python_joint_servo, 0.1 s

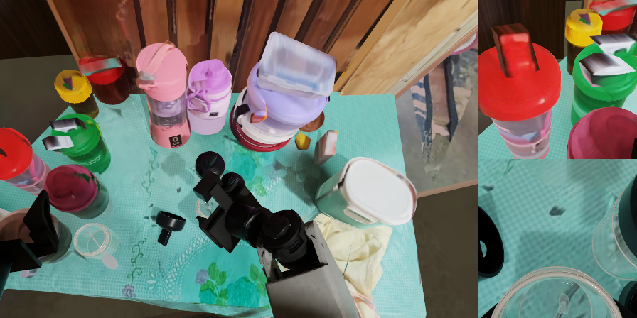R joints 17 -2 12 109 38 -43 48, 428 -36 62, 43 44 -79, 71 -70 0, 58. L joints -31 3 4 -125 4 27 1, 438 259 191, 92 2 -40, 2 -100 0, 89. Camera 309 18 646, 35 -20 -92, -13 -98 16
right.servo_j([0.304, -0.038, 0.213, 1.902, 0.661, -0.746, 0.830])
right.gripper.move(0.058)
left.servo_j([-0.549, 0.054, 0.065, -2.178, 0.074, 0.468, 0.013])
left.gripper.move(0.089)

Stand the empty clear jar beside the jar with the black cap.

right.servo_j([0.310, -0.017, 0.199, 1.889, 0.667, -0.718, 0.832])
right.gripper.move(0.052)
